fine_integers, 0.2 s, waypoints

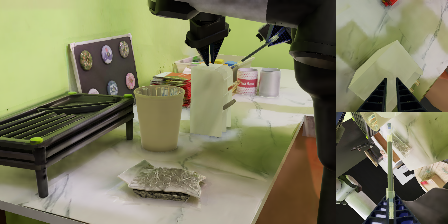R 193 -162 264, 27 85 -46, -58 -24 -78, 8. L 359 -172 202, 18 -50 -85, -58 -75 32, 16. Camera -77 886 383, 45 -85 -28, -88 -47 1
19334,-16240,26429,-18833,8092,1279,813,35916,-17241,20190,25430,-7574,4471,1581

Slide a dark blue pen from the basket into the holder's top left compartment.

20866,-16039,24628,-18808,8102,1326,0,35787,-17230,19840,25474,-7632,4409,1444
